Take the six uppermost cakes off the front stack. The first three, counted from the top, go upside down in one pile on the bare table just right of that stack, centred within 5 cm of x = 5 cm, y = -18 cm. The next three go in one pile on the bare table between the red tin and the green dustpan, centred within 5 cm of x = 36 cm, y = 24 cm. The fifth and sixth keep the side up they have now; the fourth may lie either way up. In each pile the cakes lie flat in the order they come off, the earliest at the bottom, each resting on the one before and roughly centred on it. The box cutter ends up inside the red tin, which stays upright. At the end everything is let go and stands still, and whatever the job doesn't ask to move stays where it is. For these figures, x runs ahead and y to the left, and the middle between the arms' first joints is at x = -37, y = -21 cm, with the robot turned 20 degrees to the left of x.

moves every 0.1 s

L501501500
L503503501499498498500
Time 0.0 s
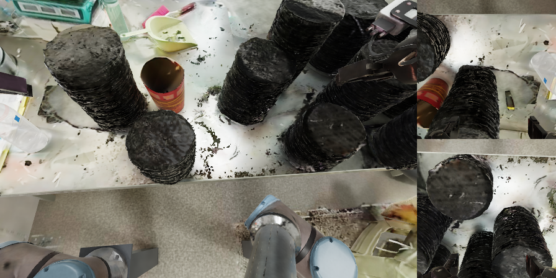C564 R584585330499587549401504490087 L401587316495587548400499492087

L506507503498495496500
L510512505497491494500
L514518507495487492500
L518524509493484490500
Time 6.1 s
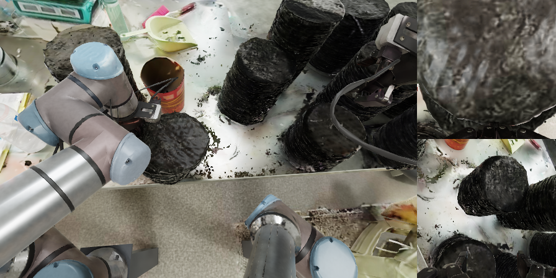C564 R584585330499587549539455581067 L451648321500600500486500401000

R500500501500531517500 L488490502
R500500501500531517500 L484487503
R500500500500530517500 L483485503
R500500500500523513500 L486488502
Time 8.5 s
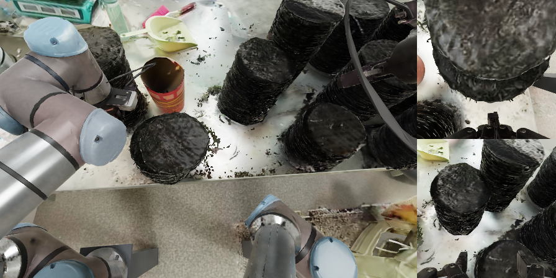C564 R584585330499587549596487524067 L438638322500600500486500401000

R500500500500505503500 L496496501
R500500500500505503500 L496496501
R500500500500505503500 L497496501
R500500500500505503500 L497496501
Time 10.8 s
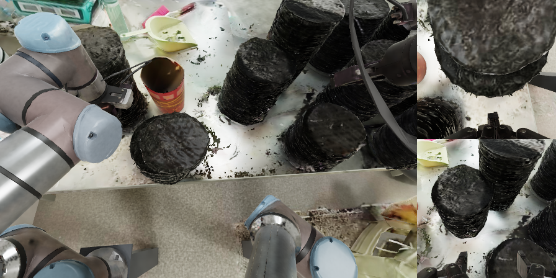C564 R580591331491588547598500518067 L436636323500600500486500401000

R401607511487487545500
R415588507488489538500
R397594496485490545500
R423566493488493533500
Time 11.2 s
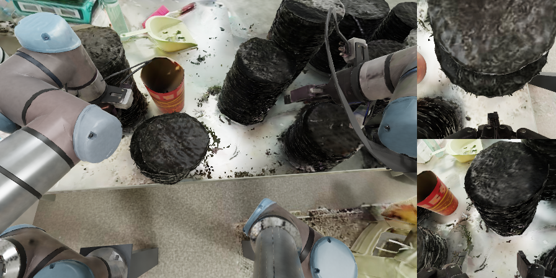C564 R558614333458583535590535526067 L436636323500600500486500401000

R405573483484494541500
R391575471480496547500
R410560474483497539500
R402558464480499543500
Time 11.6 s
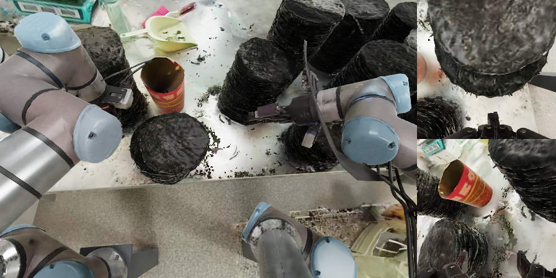C564 R538629329433570524574563523067 L436636323500600500486500401000

R404552457477501543500
R407546453475503542500
R418539454476505538500
R438528462480505529500
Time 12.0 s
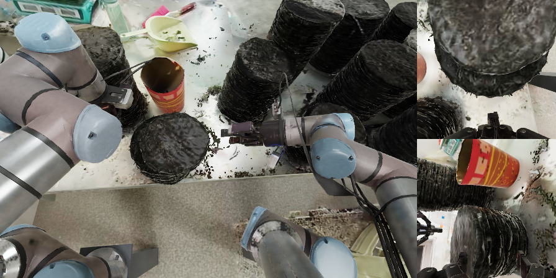C564 R514642318411544513545589506067 L436636323500600500486500401000

R460518474486504519500
R477510484492502511500
R488505491496501506500
R494503495498500503500
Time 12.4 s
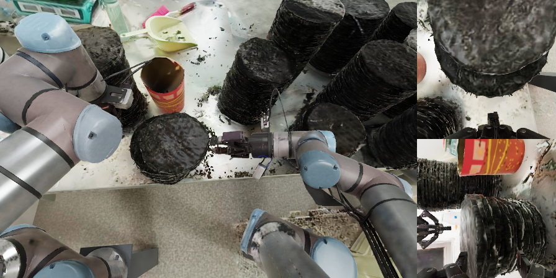C564 R506645313406533512533594497067 L436636323500600500486500401000

R497501497
R498501498
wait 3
R493501500
R487501501
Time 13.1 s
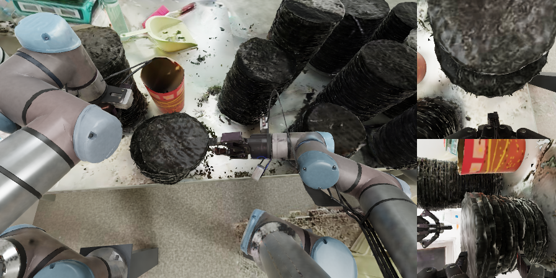C564 R506646313406533511532595496067 L436636323500600500486500401000

R483501502
R480501503
R478501503
R478501503
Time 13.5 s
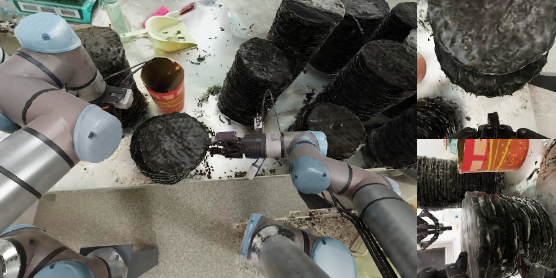C564 R501646313406533511532595496067 L436636323500600500486500401000

R477501503
R477501502
R478501502
R482495502500500500482
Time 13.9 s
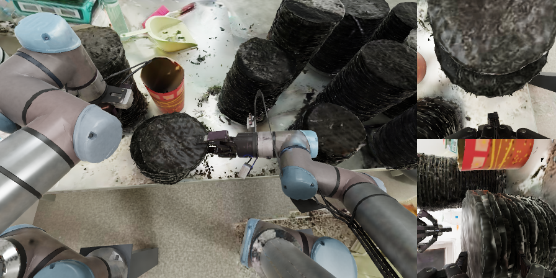C564 R495646314406533511532595496067 L436636323500600500486500401000

R487489501500500500482
R492486501500500500482
R495483500
R496479501
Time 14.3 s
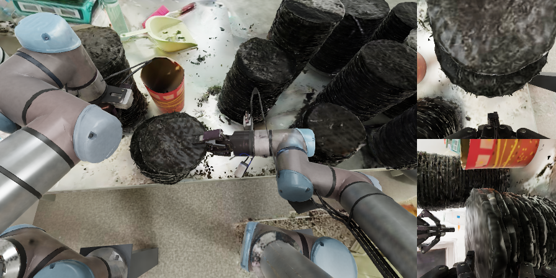C564 R493644314406533511532595496049 L436636323500600500486500401000

R497481501
R497479501
R497478501
R497482501
